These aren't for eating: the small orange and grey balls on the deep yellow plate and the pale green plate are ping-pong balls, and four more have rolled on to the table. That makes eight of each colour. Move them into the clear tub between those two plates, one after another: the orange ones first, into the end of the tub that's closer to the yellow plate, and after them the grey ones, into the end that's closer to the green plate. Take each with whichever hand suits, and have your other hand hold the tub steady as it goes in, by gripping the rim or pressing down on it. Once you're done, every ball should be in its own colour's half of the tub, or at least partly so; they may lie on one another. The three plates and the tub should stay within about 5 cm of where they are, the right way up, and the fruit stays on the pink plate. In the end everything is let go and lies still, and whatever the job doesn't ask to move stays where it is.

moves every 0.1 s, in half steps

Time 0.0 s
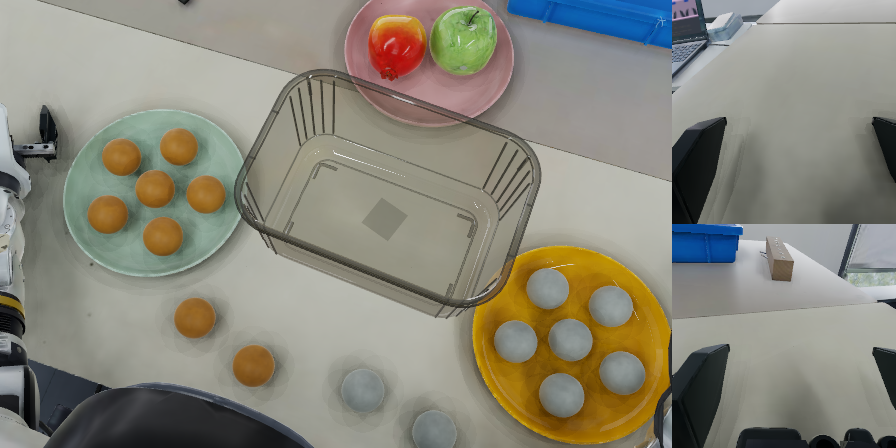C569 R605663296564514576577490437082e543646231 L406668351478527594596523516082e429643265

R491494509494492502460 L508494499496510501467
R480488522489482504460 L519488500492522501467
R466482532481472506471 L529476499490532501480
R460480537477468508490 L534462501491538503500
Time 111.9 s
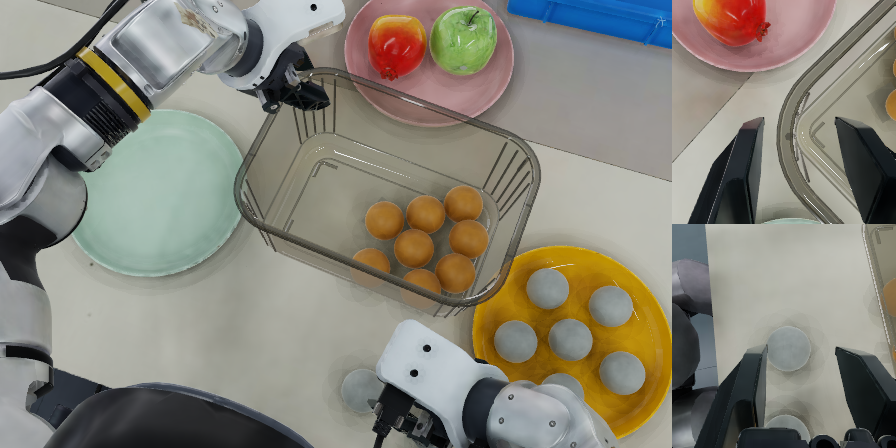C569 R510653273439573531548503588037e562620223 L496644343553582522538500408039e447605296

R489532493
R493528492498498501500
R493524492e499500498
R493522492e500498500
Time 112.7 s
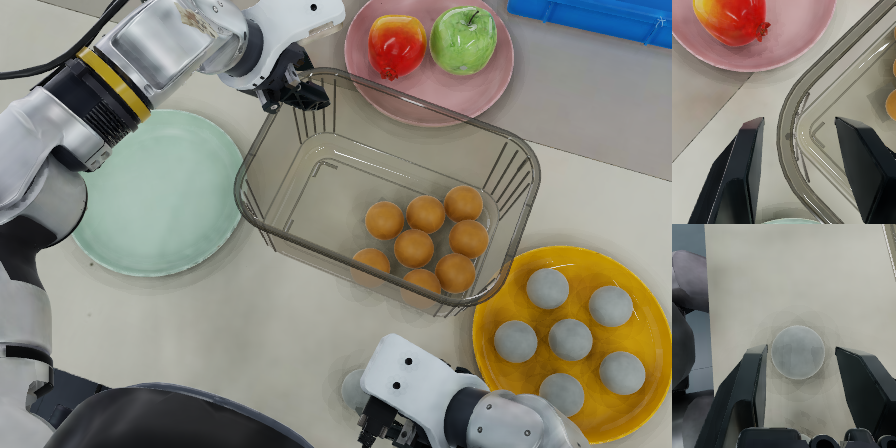C569 R507659272438572531546502589037e562622223 L496644343553582522538500408039e447605296

R498508494
R498508494
R498508494
R498506494
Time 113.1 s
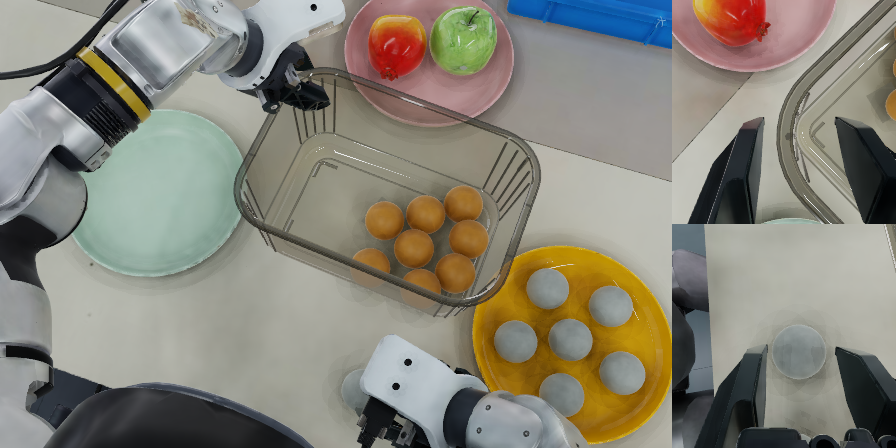C569 R507660272438572531546502589037e562622223 L496644343553582522538500408039e447605296

R499504496
R499502496
R499502496
hold
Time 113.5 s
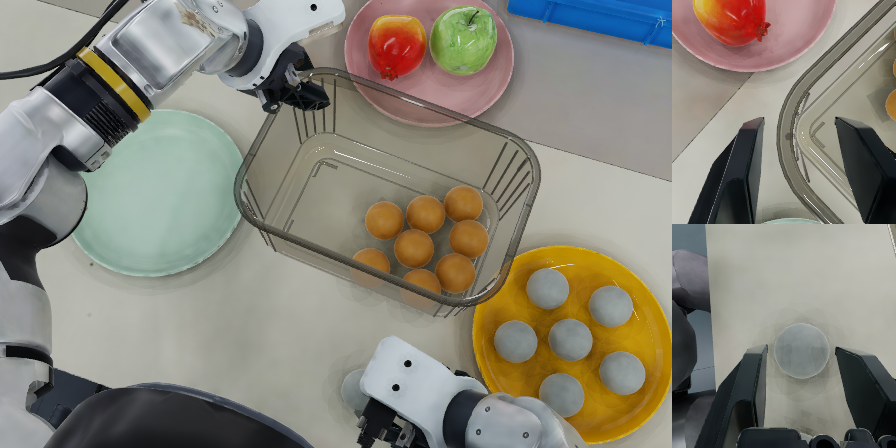C569 R507660271438572530547503588037e561623223 L496644343553582522538500408039e447605296

hold
hold
R495518504500498500511 L500500500500502500461
R492530507500498500511 L500500500500502500461
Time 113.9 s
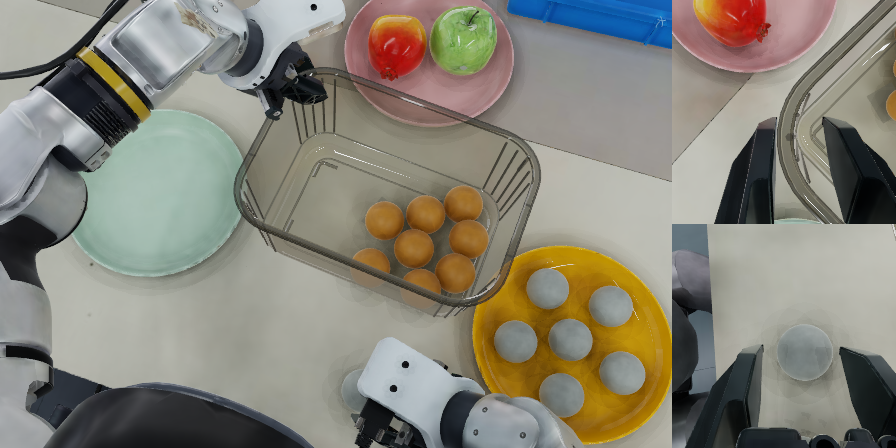C569 R506662272438572530546503589045e561624223 L496644343554581522538500407016e447605296

R493538511499500498506 L500502500500500500476
R495532510 L498502501500500500494
R494526508 L498502501500500500494
R498520507 L498502501500500500494
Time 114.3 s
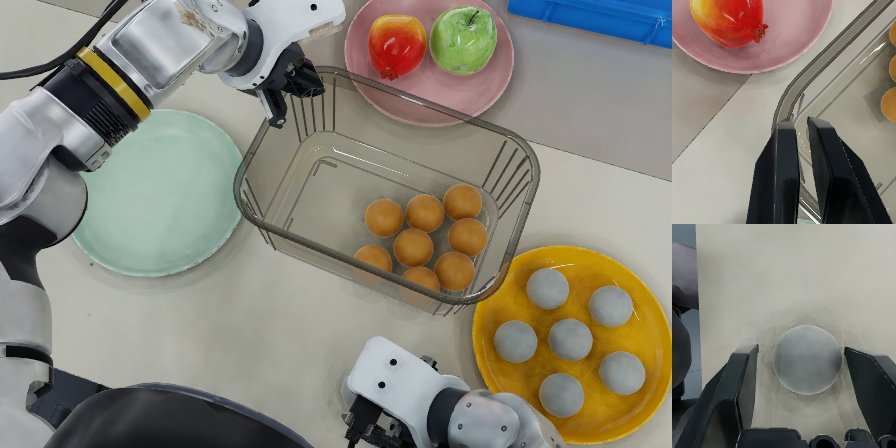C569 R505667273438573529546504589048e560628225 L497644343554581521537500407007e447605296

R498518507
R496516508
R496514506
R496514508503500497500
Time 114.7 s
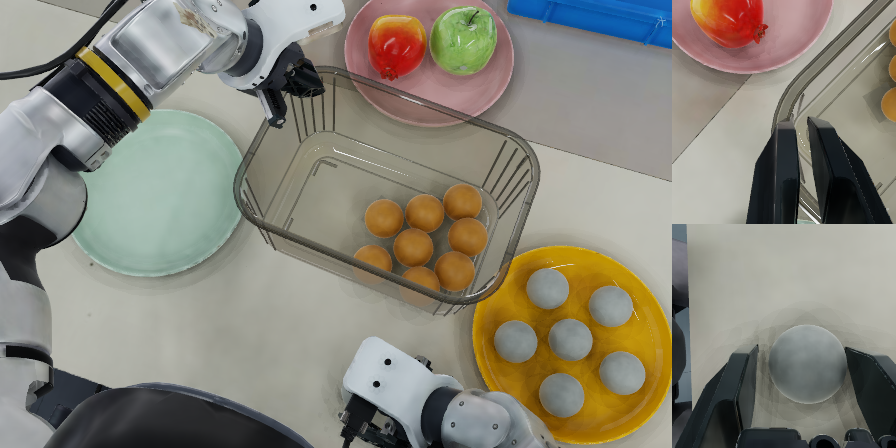C569 R504670273438573529546504589048e559629225 L497644343554581521537500407007e447605296

R497508505
R499504504
hold
hold
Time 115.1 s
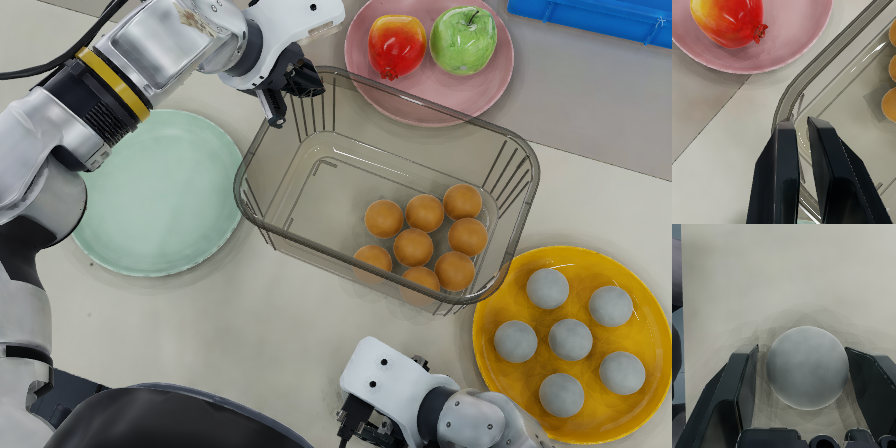C569 R504671273439573530546503589048e558630225 L497644343554581521537500407007e447605296

hold
hold
R501498502502498499475
R500500500500500500475
R500500500500500500487
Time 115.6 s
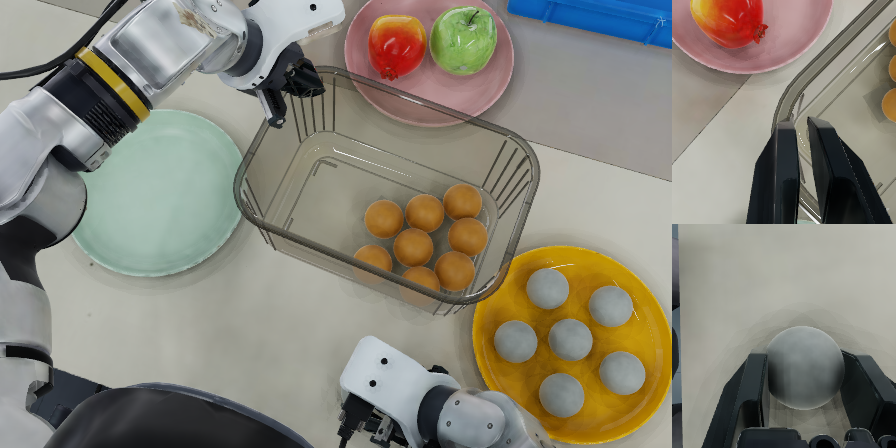C569 R504671274439573530546502589033e558630226 L497644343554581521537500407007e447605296

R500500500500500500491
R500500500500500500491
R500500500500500500491
R496468501501496502490
R493436504501494504490
R491398509500492506490
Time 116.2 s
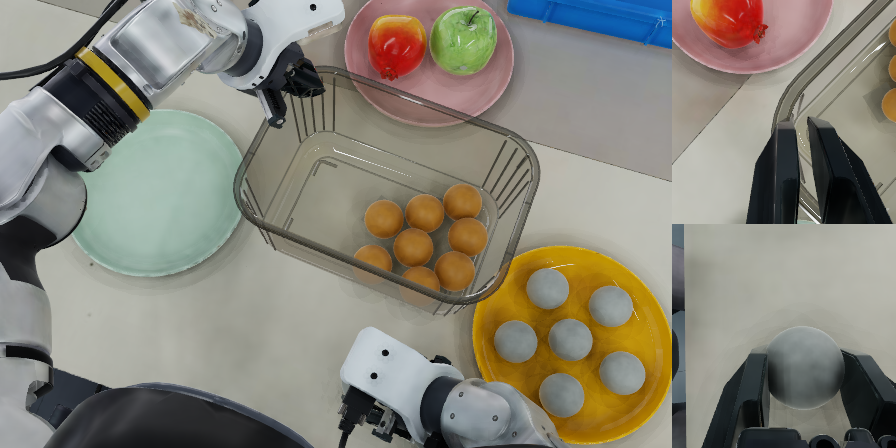C569 R504664276438572531545500590033e559628229 L497644343554581521537500407007e447605296

R490382514498492507490
R493378523498494507490
R497380530497496505490
R504400556495502504490
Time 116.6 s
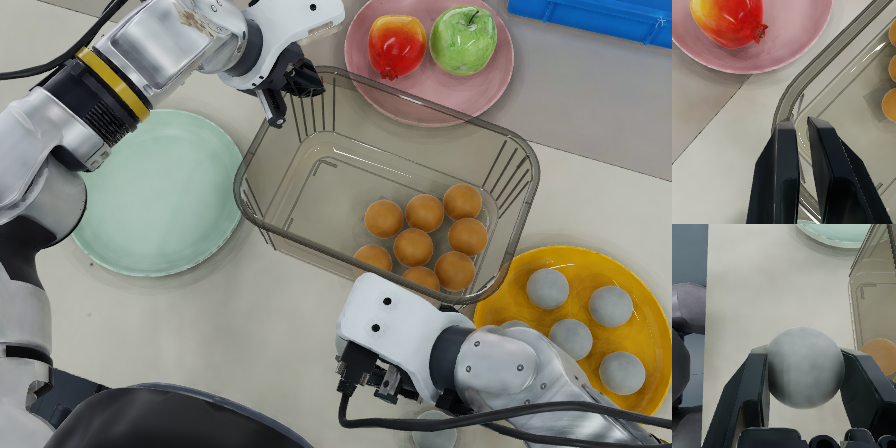C569 R502642282436570530540498592033e560621240 L497644343554581521537500407007e447605296

R509418579492510503490
R511456589492516501490
R512488587491518497490e479466551
R515504590492520496490e478474543
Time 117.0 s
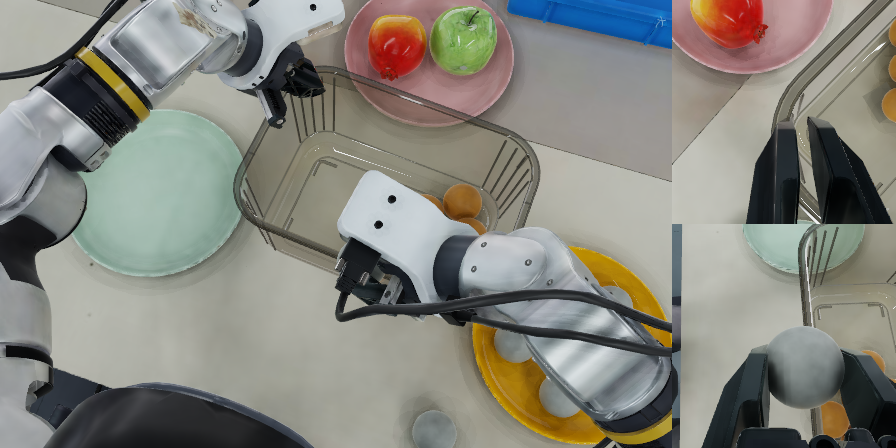C569 R503634296438572531546501589033e556614252 L497644343554581521537500407007e447605296

R512504561495514497490
R509518558497512497490
R506530563498512494490
R507536578500516494490
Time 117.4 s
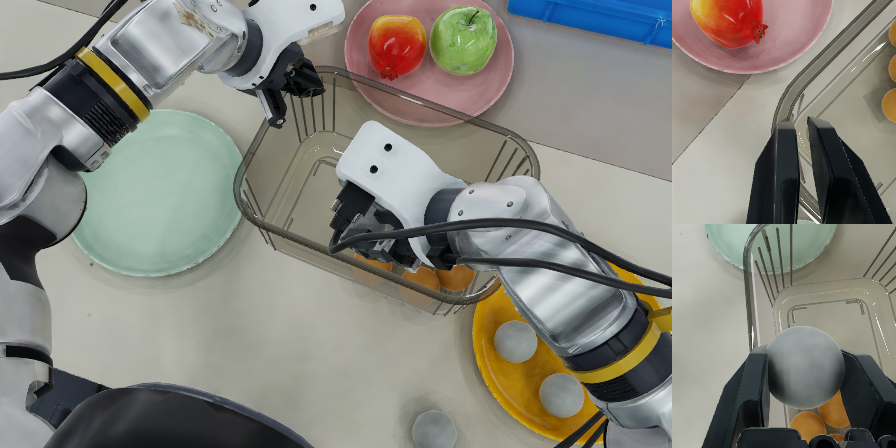C569 R503639306442575532551503586033e553613258 L497644343554581521537500407007e447605296

R508522556503512495490
R510530549502512493490
R504540551502512493490
R501552561499514492490
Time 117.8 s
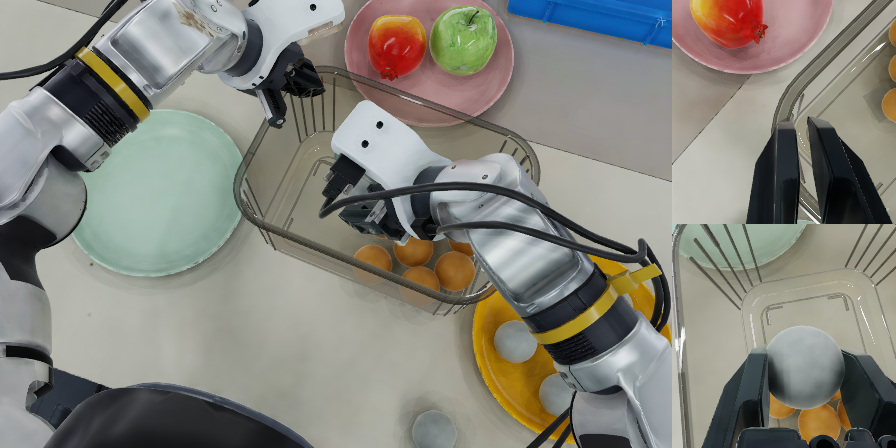C569 R503647314446577534557504582033e548615262 L497644343554581521537500407007e447605296

R508534548500512494490
R509540541500510494490
R506546542502510493490
R502554544502510493490
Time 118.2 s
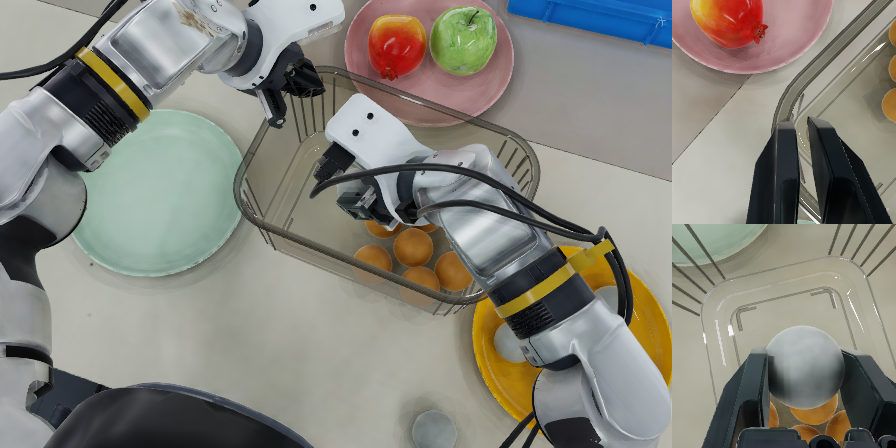C569 R503656320451580535561503579033e543618265 L497644343554581521537500407007e447605296

R508542535502510493490
R510536524503508495490
R506532513503504497490
R503528509
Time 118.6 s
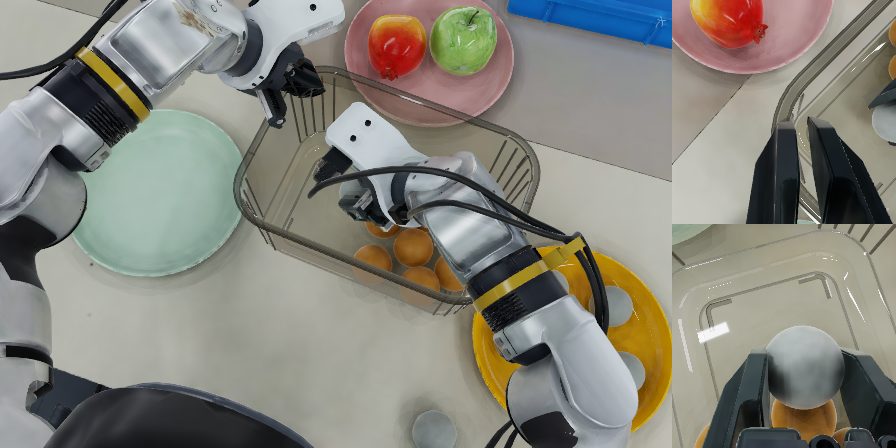C569 R504664322454581536564502577033e540621266 L497644343554581521537500407007e447605296

R501520508
R501516508504502499490
R501512508
R499510509
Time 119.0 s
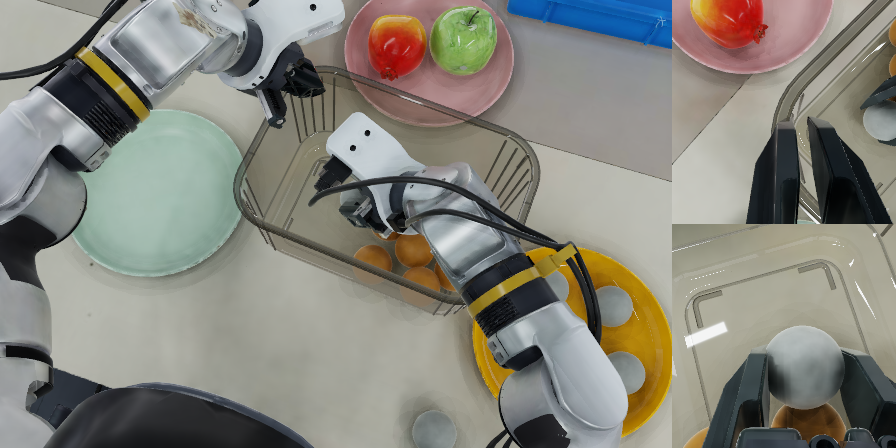C569 R504668323455581536564502576033e539623265 L497644343554581521537500407007e447605296

R500510506
R500510506501502497490
R500506506
R498500507
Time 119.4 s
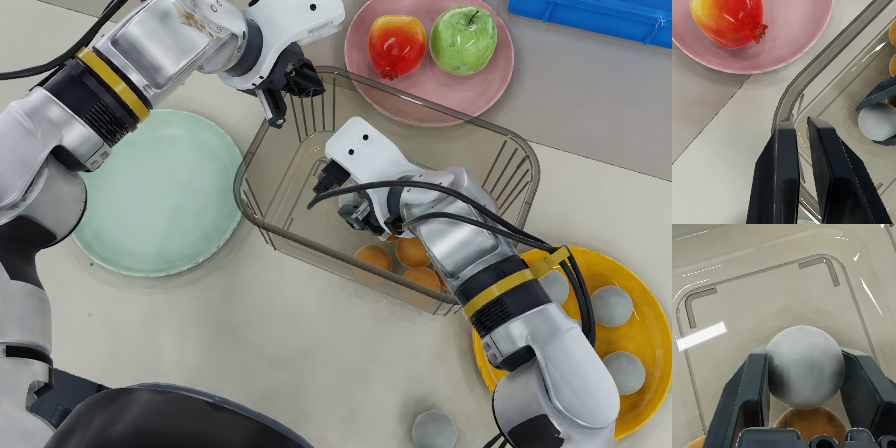C569 R504670323455581537565502576033e538624265 L497644343554581521537500407007e447605296

R502500506
R502498506
R501498504
R501498504
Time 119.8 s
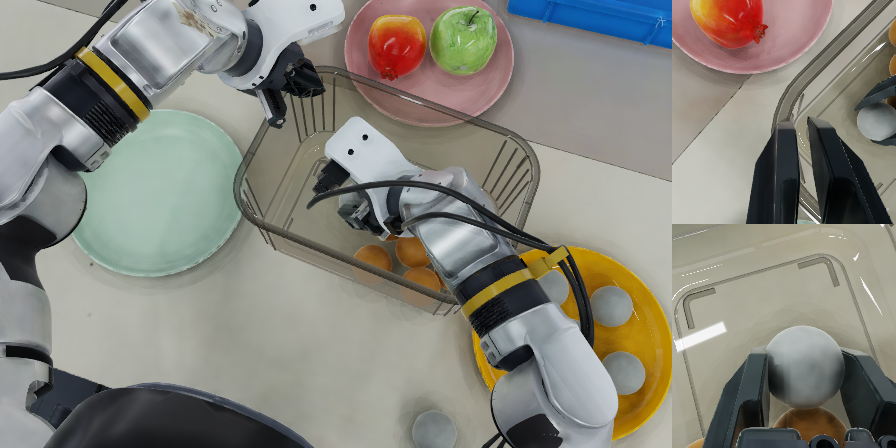C569 R504671323455581537565501576033e538624265 L497644343554581521537500407007e447605296

R501496504
R501498504
R501498504
hold
hold
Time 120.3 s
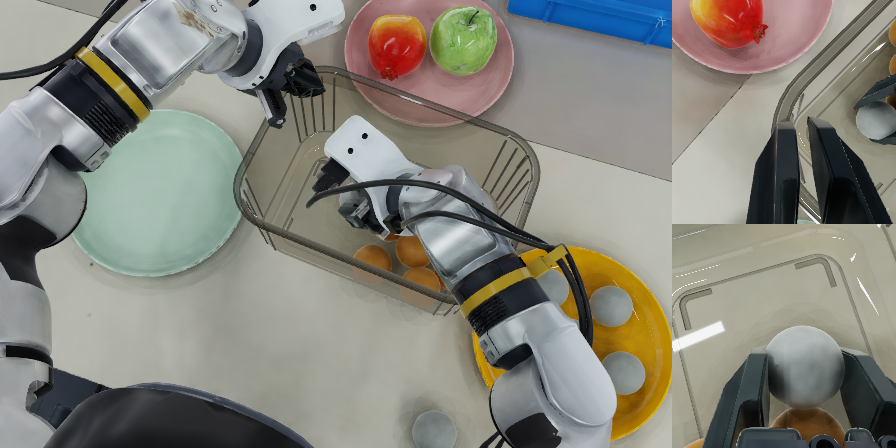C569 R504671323456582537565501576033e538624266 L497644343554581521537500407007e447605296

hold
hold
R500498500501498502519
R500498500501498502519
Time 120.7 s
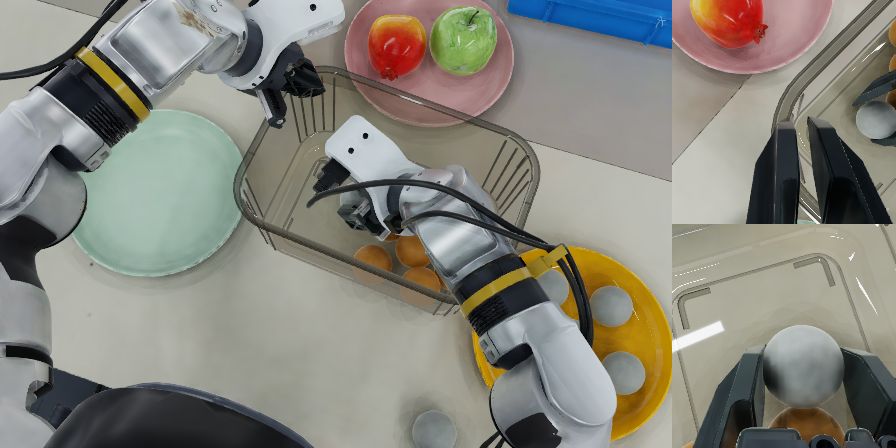C569 R504671324456582537565500576044e538624266 L497644343554581521537500407007e447605296

R500498500501500502513
hold
hold
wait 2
R506474494
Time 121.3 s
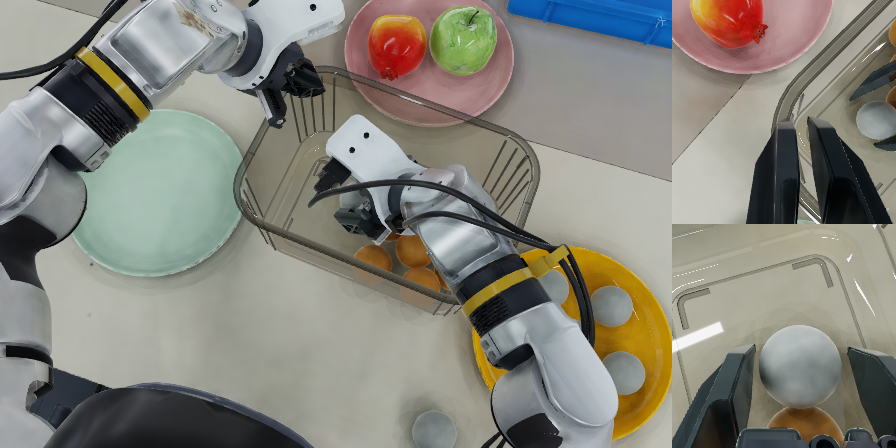C569 R505670324456581538565500576051e539623265 L497644343554581521537500407007e447605296

R513450487
R520426477501500504500
R511416469505498509500
R518402452507496515500
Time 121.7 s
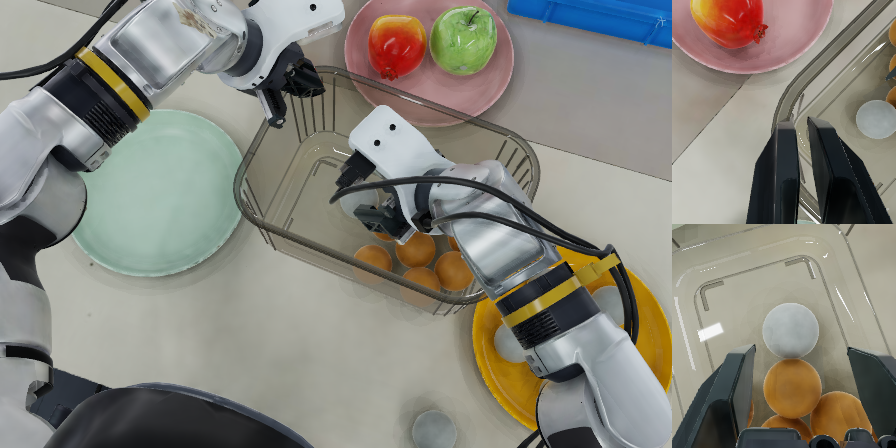C569 R510658320455580540566500575051e546619261 L497644343554581521537500407007e447605296

R523392442510496518500
R533392428511496520500
R527400417512494523500
R525424418511492522500
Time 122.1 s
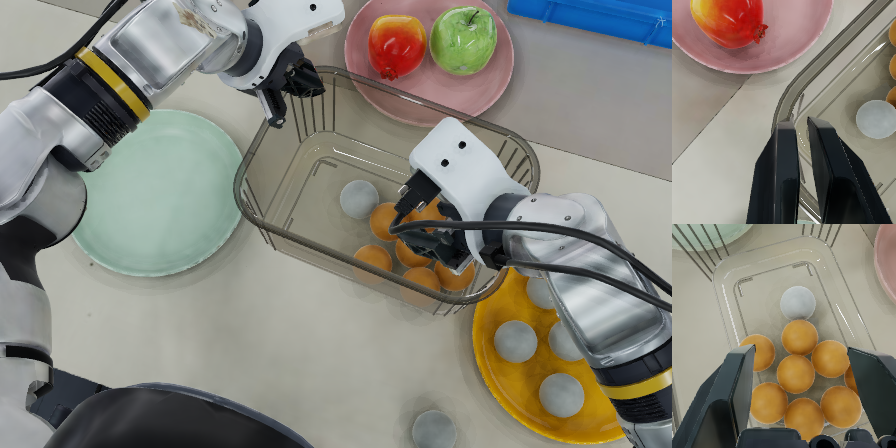C569 R518642307448573545567502575051e558615249 L497644343554581521537500407007e447605296

R516440423511490520500
R515452430511490515500
R507464451508492512500
R508476449508492510500
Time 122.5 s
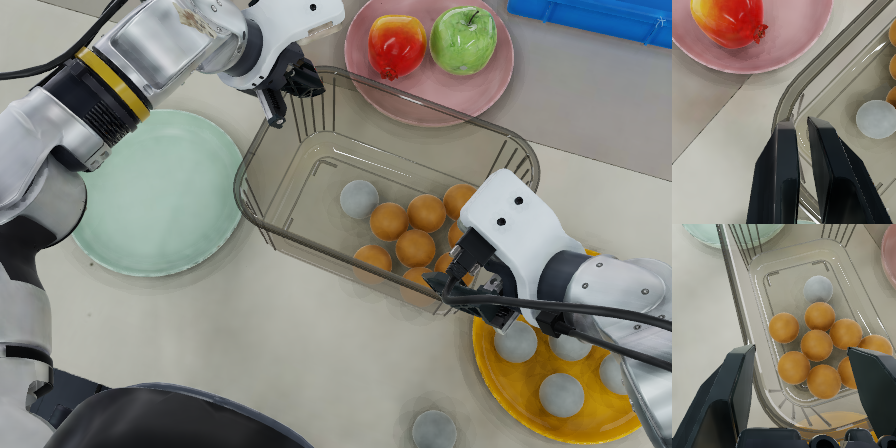C569 R522636296442567545563503577051e563612235 L497644343554581521537500407007e447605296

R514484441508492510500
R527488428509494508500
R509480453511492507500
R504492456510490505500e493486441
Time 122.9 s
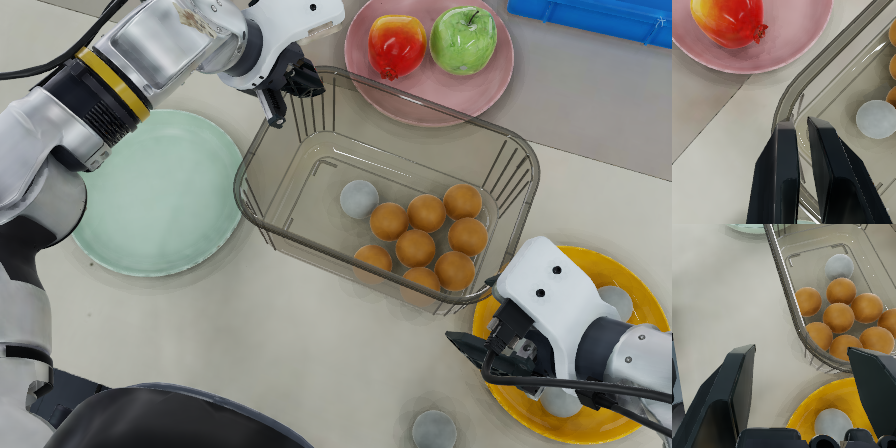C569 R526636284438565544561505579051e563608220 L497644343554581521537500407007e447605296

R505508452510490505500e488496439
R516524440508490499500
R512504466513492496500
R505514477515494493500
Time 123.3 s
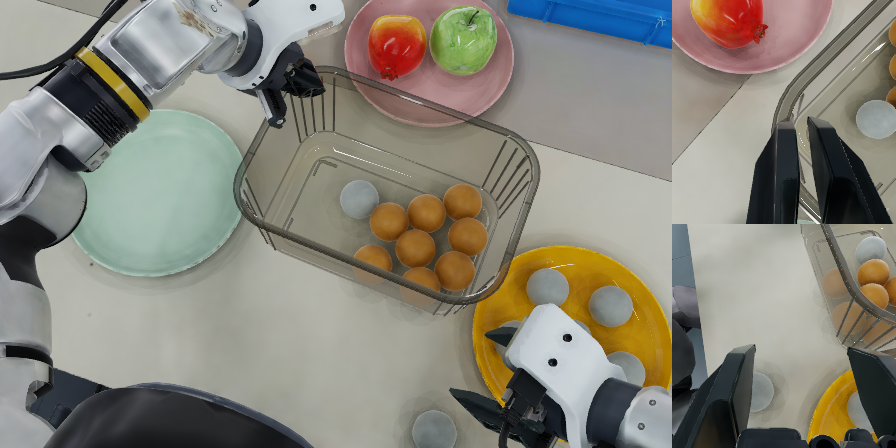C569 R527641274434563542557506582051e561610210 L497644343554581521537500407007e447605296

R499538471509494495500
R495560460
R498546469501496496500
R496542474
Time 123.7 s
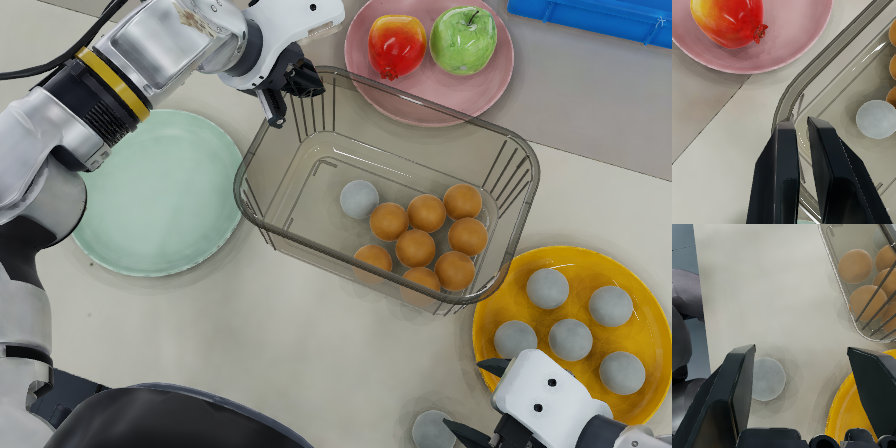C569 R526648269434562542555502583051e558615204 L497644343554581521537500407007e447605296

R492542475
R489542474497498499500
R491536478
R494530481
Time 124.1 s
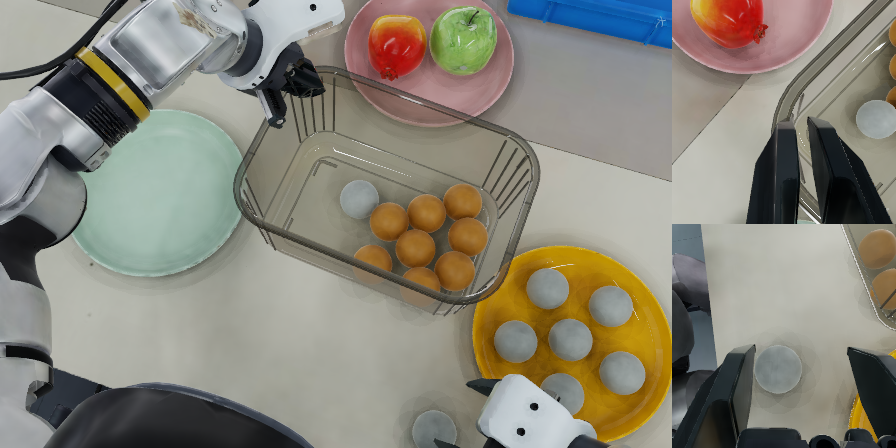C569 R525654266434563541554501584051e557617202 L497644343554581521537500407007e447605296

R494526483
R495524485
R495524485
R495524485494500500500
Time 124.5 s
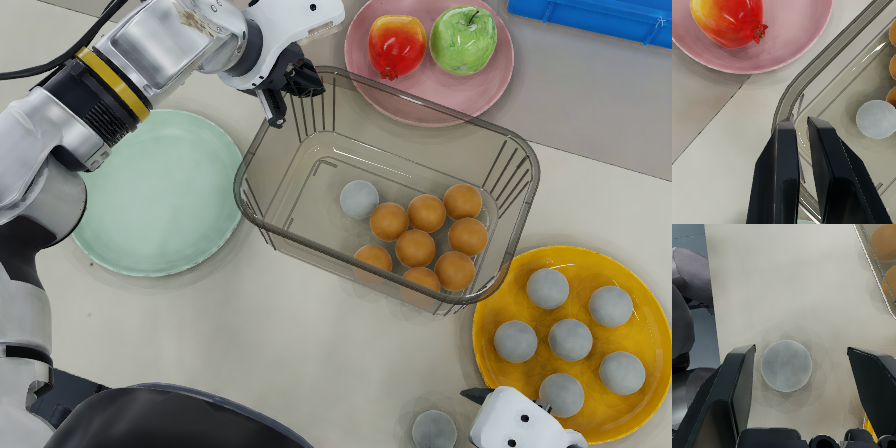C569 R524657264434563541553501585051e556618201 L497644343554581521537500407007e447605296

R496522482
R497518486
R499512490
R497510492
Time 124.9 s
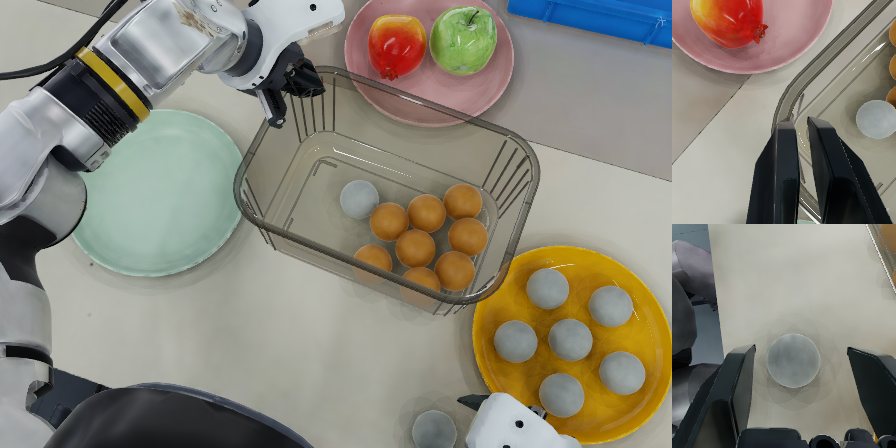C569 R524659263434564539553502585051e556618200 L497644343554581521537500407007e447605296

R497508492
R497506492
R497506492
R498504494
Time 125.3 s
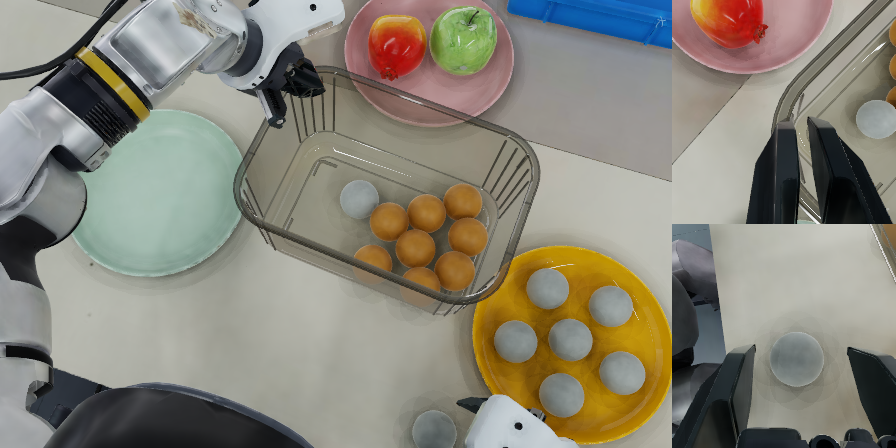C569 R524659263434565539553503585051e556618200 L497644343554581521537500407007e447605296

R499502496
hold
hold
hold
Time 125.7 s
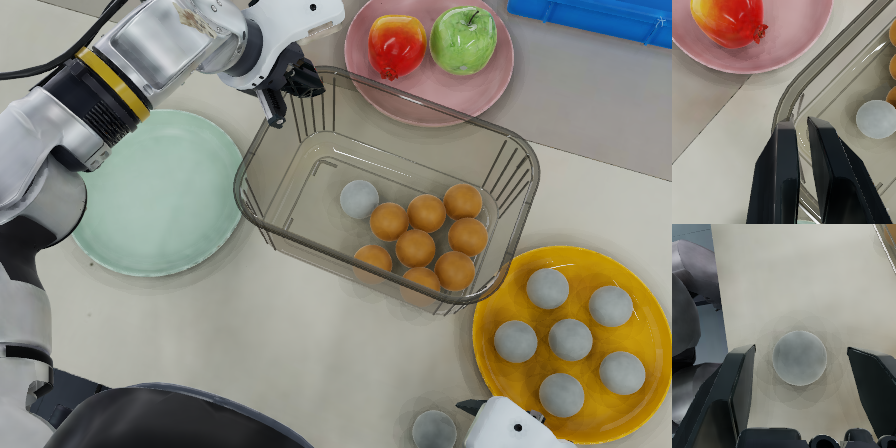C569 R523660262434565539553503585051e555618200 L497644343554581521537500407007e447605296

hold
R495518504
R492532507
R490538508502498499500
R491534503
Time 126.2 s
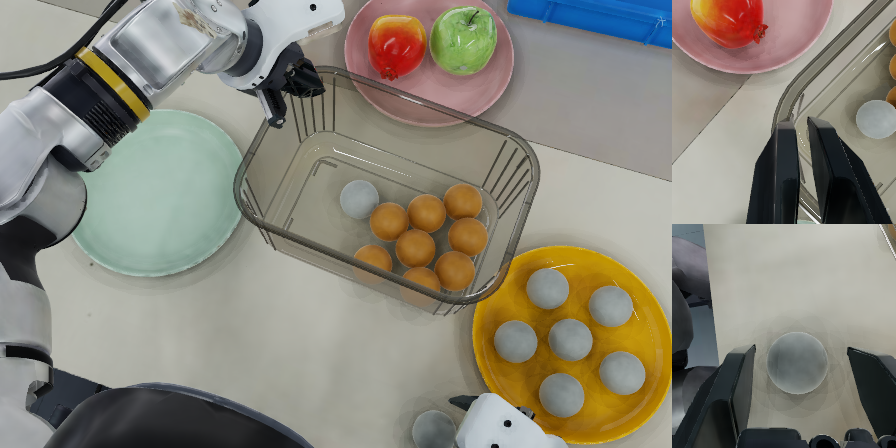C569 R522664264434564540553502585051e555621201 L497644343554581521537500407007e447605296

R492528501
R494524500
R494520500
R494518502
